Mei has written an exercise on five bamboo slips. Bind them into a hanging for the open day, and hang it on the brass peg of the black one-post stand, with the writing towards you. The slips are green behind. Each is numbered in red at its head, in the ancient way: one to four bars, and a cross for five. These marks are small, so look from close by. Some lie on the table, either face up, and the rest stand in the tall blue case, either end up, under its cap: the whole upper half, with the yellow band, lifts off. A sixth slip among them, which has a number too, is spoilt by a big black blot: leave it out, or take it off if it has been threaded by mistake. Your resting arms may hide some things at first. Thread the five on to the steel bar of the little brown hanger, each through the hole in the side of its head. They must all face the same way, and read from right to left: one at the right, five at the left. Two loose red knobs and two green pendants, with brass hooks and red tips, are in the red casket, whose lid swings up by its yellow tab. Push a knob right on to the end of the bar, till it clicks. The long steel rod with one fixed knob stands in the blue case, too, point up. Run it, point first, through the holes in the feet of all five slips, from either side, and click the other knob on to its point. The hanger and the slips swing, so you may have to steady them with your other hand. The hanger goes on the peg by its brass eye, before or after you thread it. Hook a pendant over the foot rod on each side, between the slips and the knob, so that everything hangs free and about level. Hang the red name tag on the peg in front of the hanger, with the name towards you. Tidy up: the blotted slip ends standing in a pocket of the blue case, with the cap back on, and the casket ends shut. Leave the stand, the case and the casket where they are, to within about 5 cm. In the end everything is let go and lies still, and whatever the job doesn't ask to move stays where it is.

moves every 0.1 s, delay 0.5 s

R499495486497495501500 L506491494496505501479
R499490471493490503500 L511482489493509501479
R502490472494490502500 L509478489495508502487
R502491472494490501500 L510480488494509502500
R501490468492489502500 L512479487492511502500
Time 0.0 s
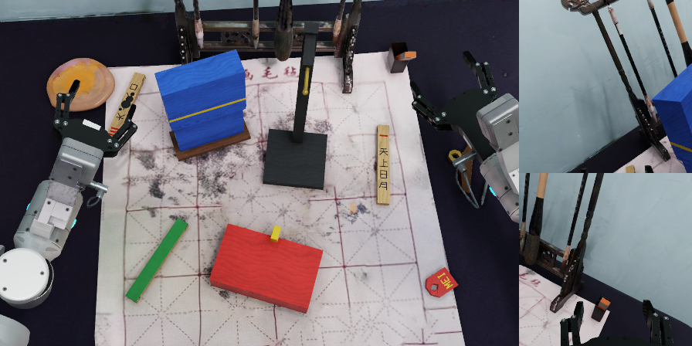C566 R562672366462505592586465538072e614652229 L448676358524505597590536476073e417654216

R502490472494491501500 L508479490494509502500
R502491472494491501500 L509478491494508502500
R500491467492488502500 L511479490492510502500
R502491472494490501500 L509479493495509502500
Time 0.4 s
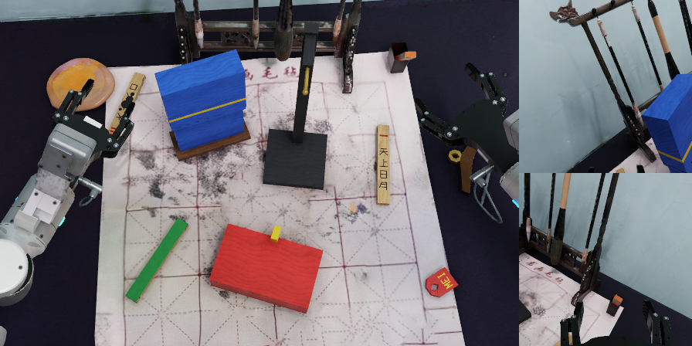C566 R561668356450511586581472551072e621647224 L452670354535514593586534463052e411650214

R502492472494491501500 L508482496495508502500
R500491467492489502500 L511485495492510502500
R501492472493490501500 L509485497494509502500
R502492473494490501500 L508488501494508502500
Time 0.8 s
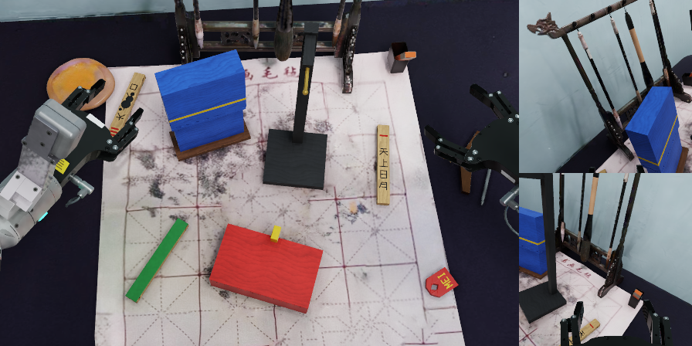C566 R560663344436517575573481566072e630639219 L457663349547526584579530447052e405644215

R500491469493489502500 L510492502493509502500
R501491472493491502500 L509490503494508501500
R501497485496495500500 L510493506493510502500
R501502496 L513495509491513502500
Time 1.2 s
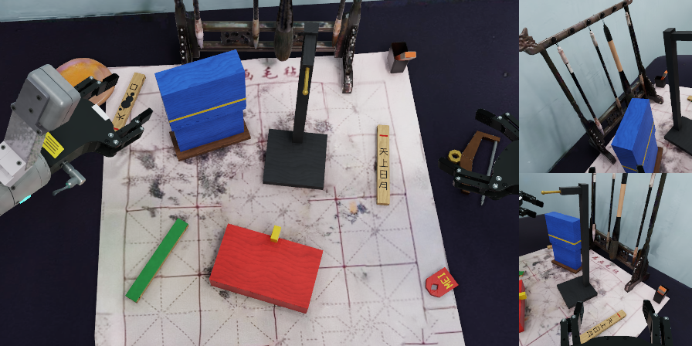C566 R560659332425522563562491578072e637630215 L462657346558535574570525433052e402639219

L513495513491512502500
L511496513492510502500
L509497511494508501500
L504498507497504501500
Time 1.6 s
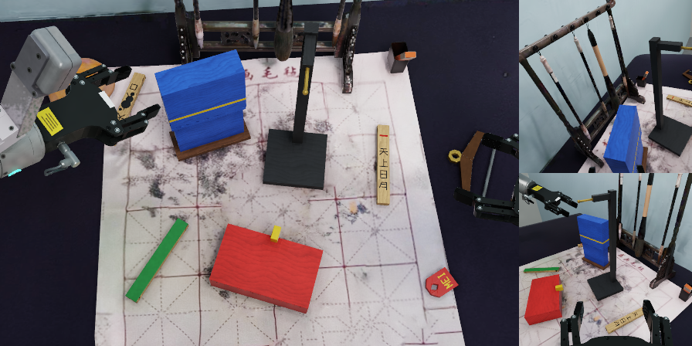C566 R561655321417524550552500586072e641621213 L466654346566544561560519422052e402636228

L504499506497503501500
L505500505496505501500
L507499506496505501500
L506499506497505501500
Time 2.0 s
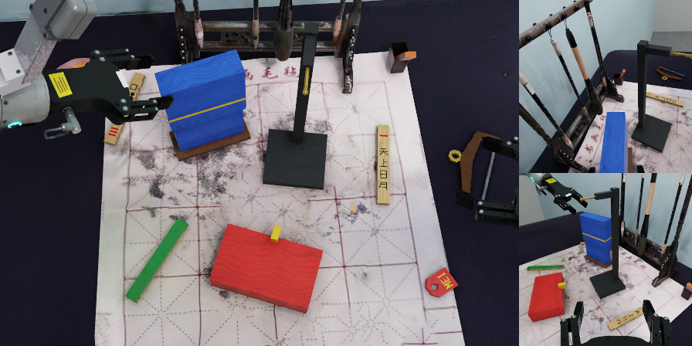C566 R561655320417525549551500586072e642621213 L471654349574552543545509411052e406631242

L506499505497505500500
L504499505497503500500e504484513
L502499503e499488506
L498500502
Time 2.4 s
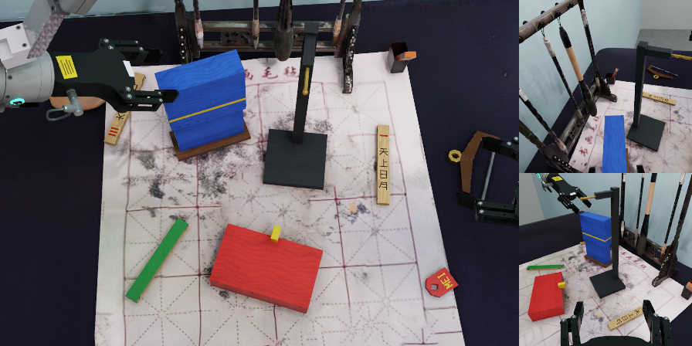C566 R561655320417525549551500586072e642621213 L472654351576555535539504408052e409628249

L498500501
hold
hold
hold
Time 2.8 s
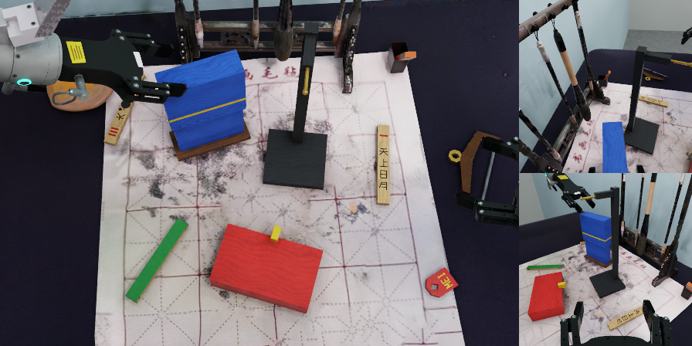C566 R561655320417525549551500586072e642621213 L475654353578556528534500406052e412624254

L500510499
L500517499
L501520498
L502515498
L502510498e498498499
L502509499e497496500
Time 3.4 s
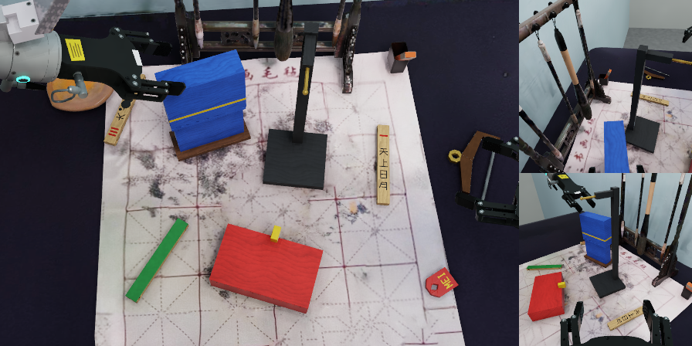C566 R561655320417525549551500586072e642621213 L475654353577557528534501406052e412623255

L499509500
L499508499
L500507499
L501509499
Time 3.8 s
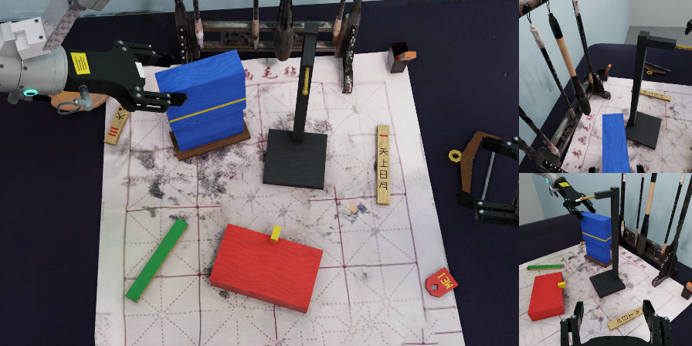C566 R561655320417525549551500586072e642621213 L475660353577557528534500406052e412625254

L501507499
L501504499
L501502500e499496501
L501501500500501500460
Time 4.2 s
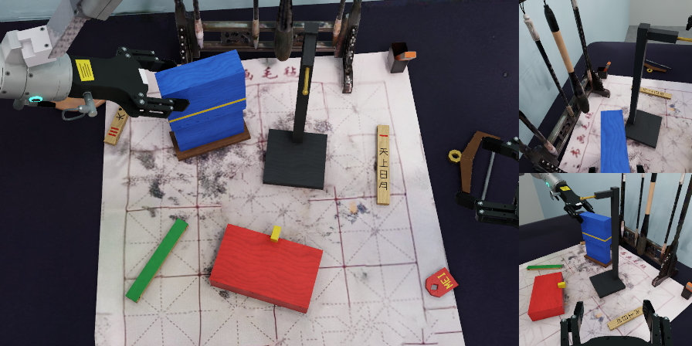C566 R561655320417525549551500586072e642621213 L475663353577557528534501406052e412624254

L499500500501500501460
L500500500500500500461
L501501499500500500465
L501501499500500500465
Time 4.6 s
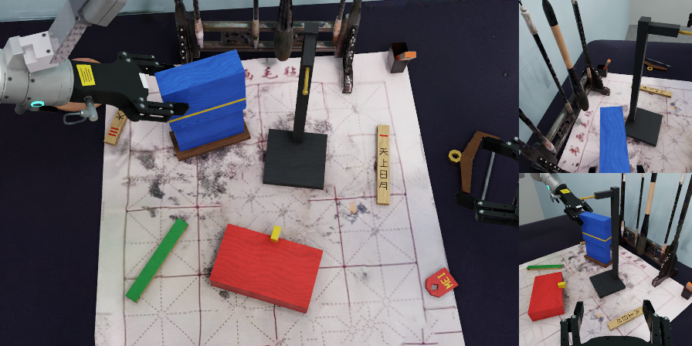C566 R561655320417525549551500586072e642621213 L475665352577557528534500406052e412624254

L501500499500500500465
hold
hold
hold
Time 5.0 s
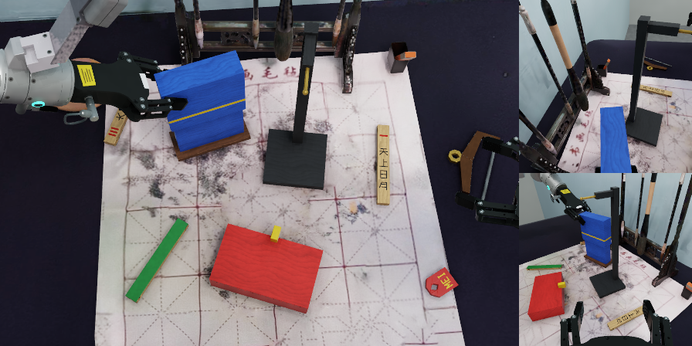C566 R561655320417525549551500586072e642621213 L475665353577557528534501406036e412623254

hold
L500487499
L500472499
L500459501
L501455502
L501454502
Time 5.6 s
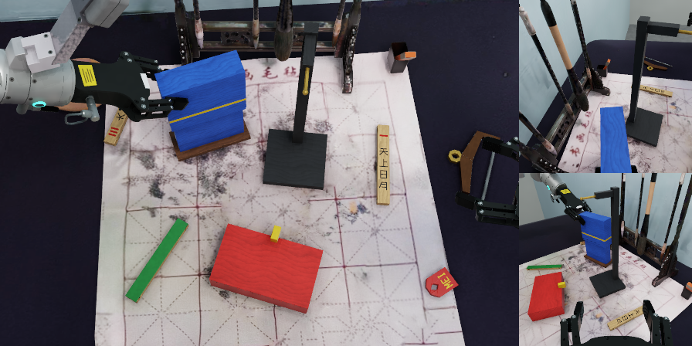C566 R561655320417525549551500586072e642621213 L475665353577557529534501406036e411623254

L500454501
L485469499501495499490e485485492
L471483498502490498490e476492479
L464495496501489500490
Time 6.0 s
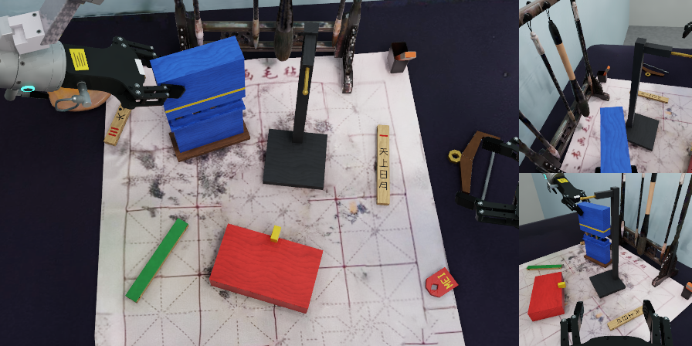C566 R561655320417525549551500586072e642621213 L475654352577558528534500406036e410620254

L466497494501490499490
L465498493501489499490
L466500493500489499490
L468503492500490500490
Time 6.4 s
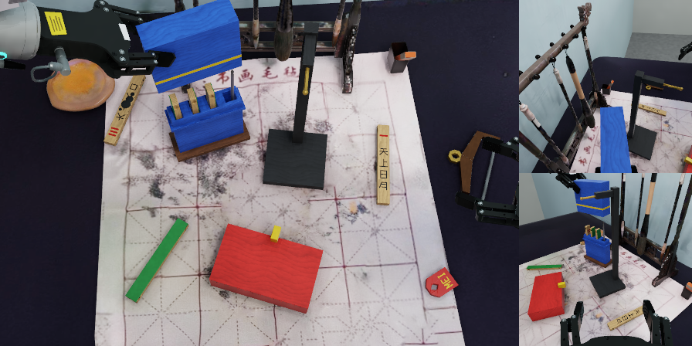C566 R561655320417525549551500586072e642621213 L472639352576556533539501408036e406615252

L466507492500489500490
L467509492500490500490
L470515491499489500490
L472519490499487500490
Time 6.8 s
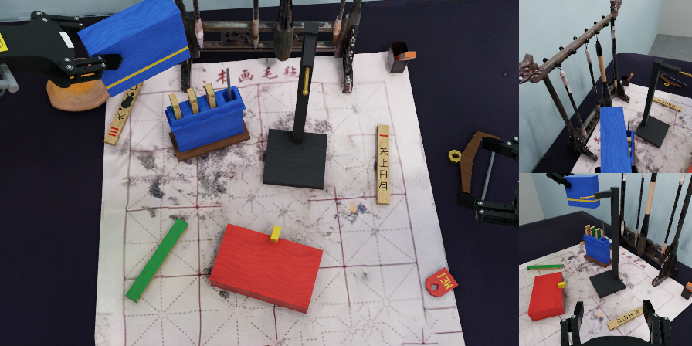C566 R561655320417525549551500586072e642621213 L457638350571554545553501415036e397614241

L478519490499489500490
L481522490499490501490
L481526490499489501490
L484525490499490501490
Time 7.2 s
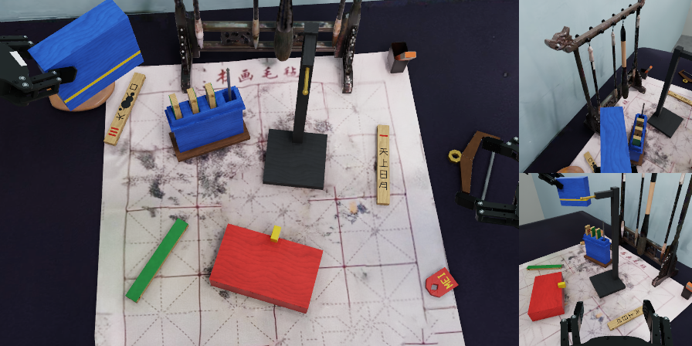C566 R561655320417525549551500586072e642621213 L444641347563554556566501425036e392614230

L486527490499492500490
L486530490499493500490
L484532489499493501490
L486532489499494501490
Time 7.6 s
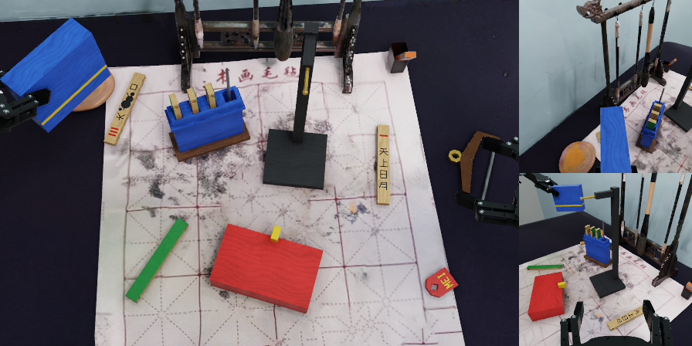C566 R561655320417525549551500586072e642621213 L434649343552555566578501438036e389613220

L487532489499496500490
L489530490499497500490
L492520494
L494516495499498500490
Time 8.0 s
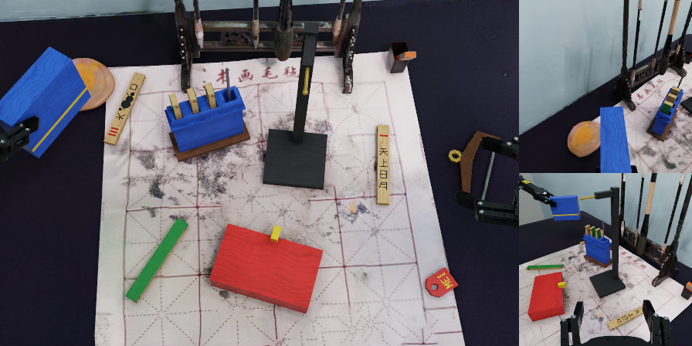C566 R561655320417525549551500586072e642621213 L428660340543555571585501448036e387611213

L493514496
L493515495
L495512497500499500490
L496510498
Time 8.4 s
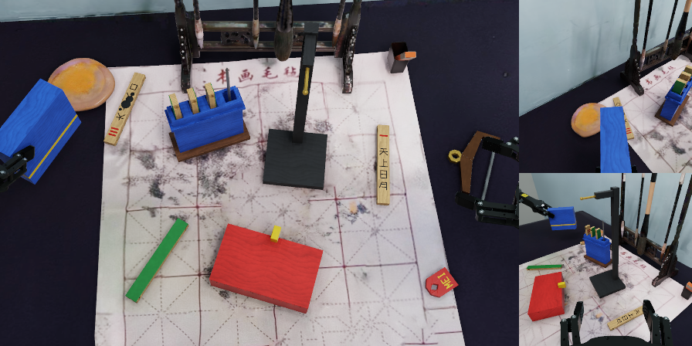C566 R561655320417525549551500586072e642621213 L423671336539556573588501453036e387611210

L497509498500499500490
L498508498
L498507498
L498507499500499500490
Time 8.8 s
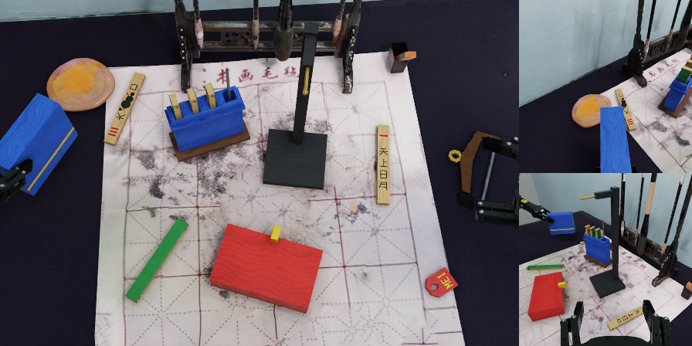C566 R561655320417525549551500586072e642621213 L421677334537557573589501454036e387611210

L498506499
L500504499
hold
hold
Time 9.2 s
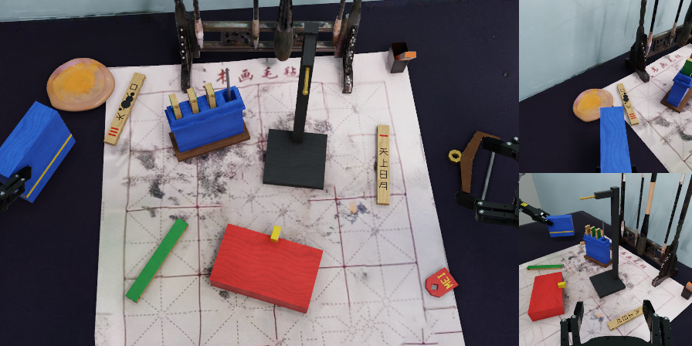C566 R561655320417525549551500586072e642621213 L419680333536557574589501455036e387612210

hold
hold
hold
hold
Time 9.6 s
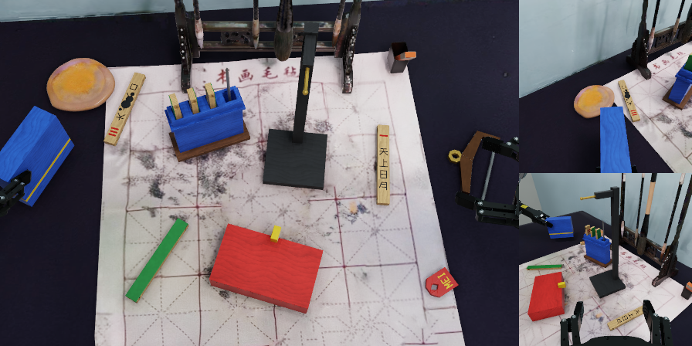C566 R561655320417525549551500586072e642621213 L419682332536557574590501456036e387612210

hold
L500505501
L500509501
L500510500499499500490
L500508500
L500508500
L500508500
L501507500
L501506500
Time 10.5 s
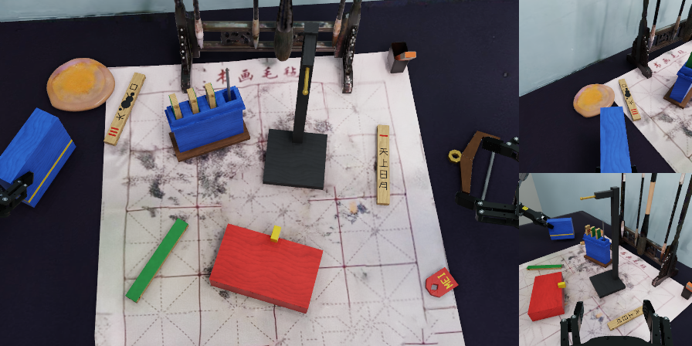C566 R561655320417525549551500586072e642621213 L419684333535557574590501456036e387613210

L500503500
hold
L500500500499500500517
L500500500499500500517
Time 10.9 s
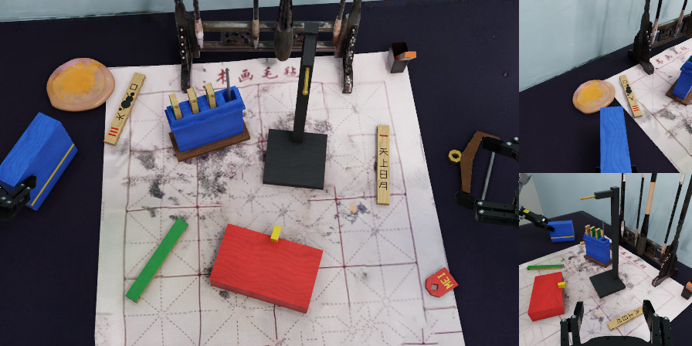C566 R561655320417525549551500586072e642621213 L419687333535557574590501457036e388615211

L500500500500501500515
hold
hold
hold
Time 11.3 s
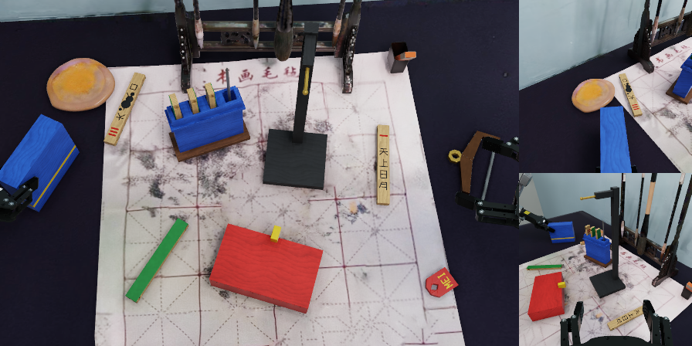C566 R561655320417525549551500586072e642621213 L419689333535558574590501457036e388616211

hold
hold
hold
hold
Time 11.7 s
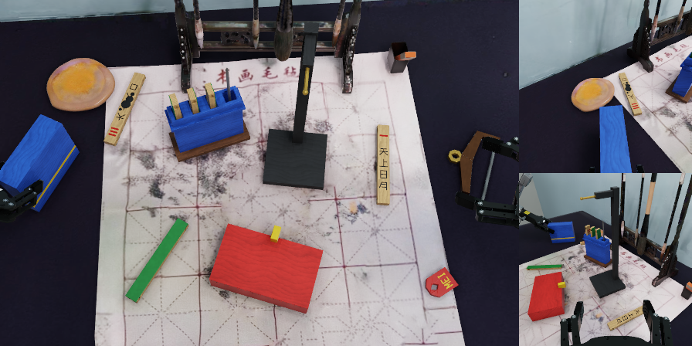C566 R561655320417525549551500586072e642621213 L419689333535558574590500456052e388615211

hold
L500481500
L500463500
L512464506501506500477
L525477510502512500477
L522488509502509499486
L522491511501509499520
L529493511501513499522
L524493511502510498514
L522494511501510498500
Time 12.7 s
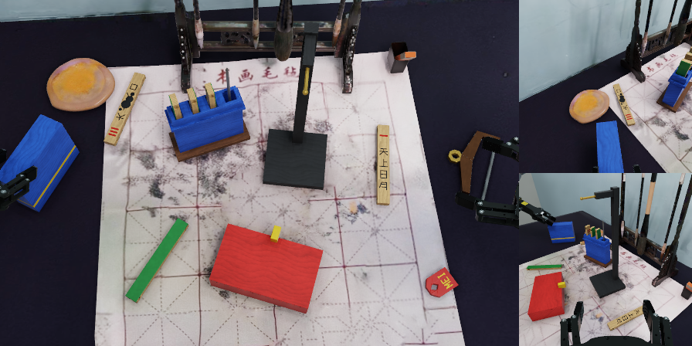C566 R561655320417525549551500586072e642621213 L423678334540558571587500450038e387612211

L528494511501514499500
L524494510502510499500
L524493511502510498478
L529494511501514498478
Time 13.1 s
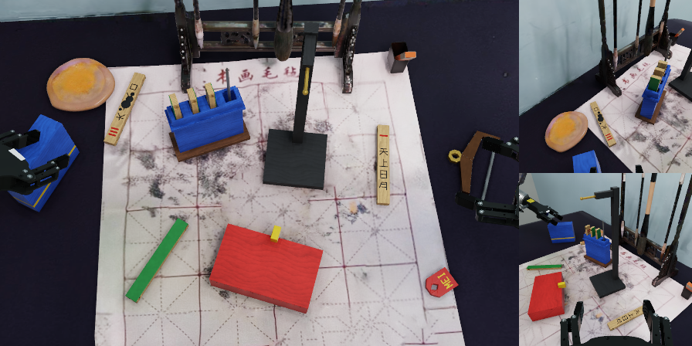C566 R561655320417525549551500586072e642621213 L433675338552556564577500437050e389617217

L524493511501510498486
L522493512502509499500
L524495510502511499500
L525494510501510499500
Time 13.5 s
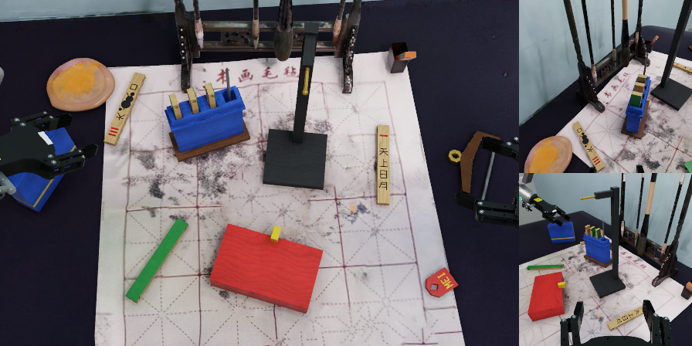C566 R561655320417525549551500586072e642621213 L443673341563554555566500425047e393622226

L512496507501505500500
L510496506501504499500
L511498505500505499500
L513497505501506499500
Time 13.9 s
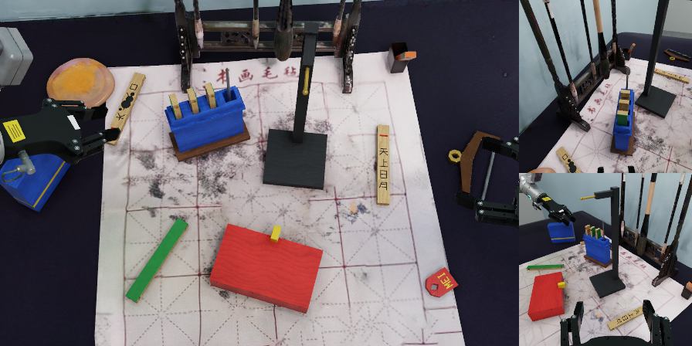C566 R561655320417525549551500586072e642621213 L454671345573552544552500414030e398624235

L509497504501504500500
L507498504500503500500
L507498503500503499500
L507498503501503499500
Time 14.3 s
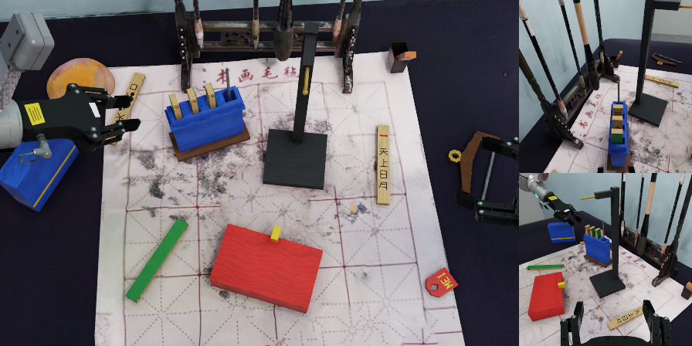C566 R561655320417525549551500586072e642621213 L460670348577551538543501410030e403625242

L507499503501503500500
L506499503500503500500
L503499502
hold
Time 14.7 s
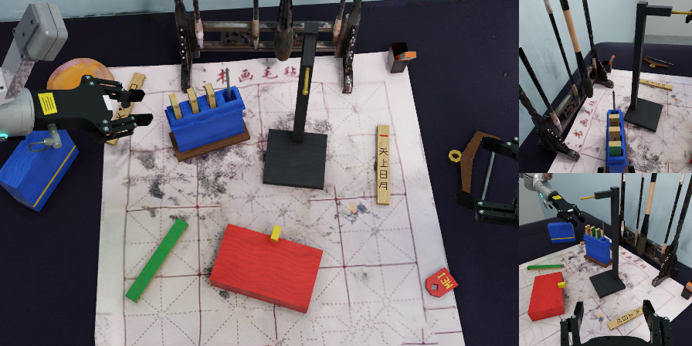C566 R561655320417525549551500586072e642621213 L464669349580550533537501407030e406625247

hold
hold
hold
L506503502500499500500
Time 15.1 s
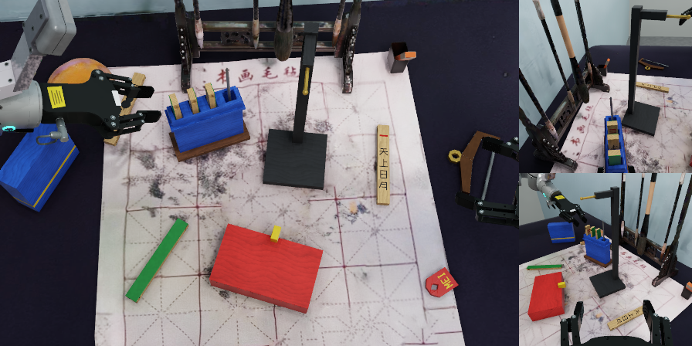C566 R561655320417525549551500586072e642621213 L466669350582550530533501406030e409625250

L511506504
L513508502500499500500
L510508502
L508506501
L507505501
L506505501
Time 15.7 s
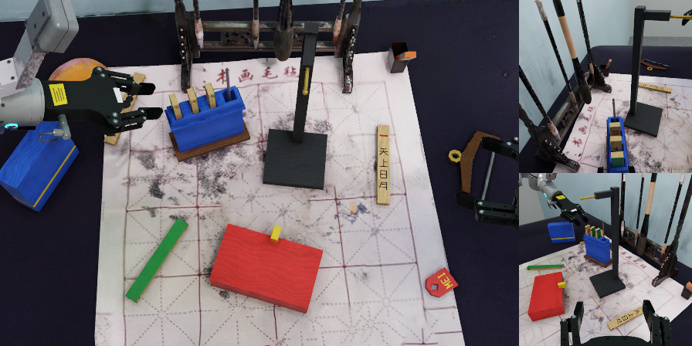C566 R561655320417525549551500586072e642621213 L468669351581549531534502406030e409625251

L506506502
L506506502
L504504501
L501502500e497497500
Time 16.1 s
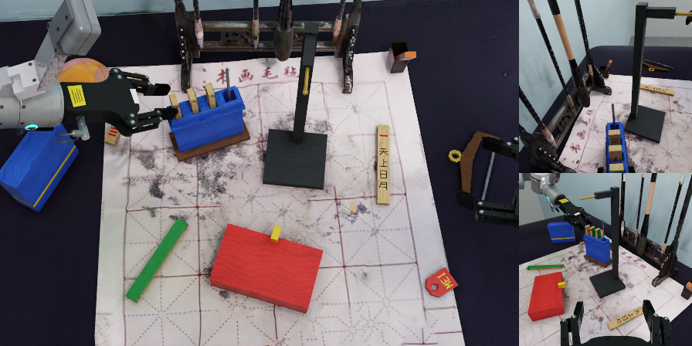C566 R561655320417525549551500586072e642621213 L472671352581549531535502406030e411626252

Le497496499
L497500501501499501470
L498499501501499500470
L499500499500500500483
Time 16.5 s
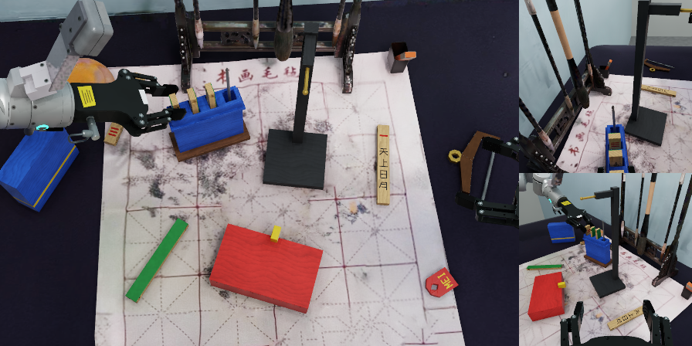C566 R561655320417525549551500586072e642621213 L474673353581549531535502406030e413627253

L499501499500500500483
L499501500500500500483
hold
hold
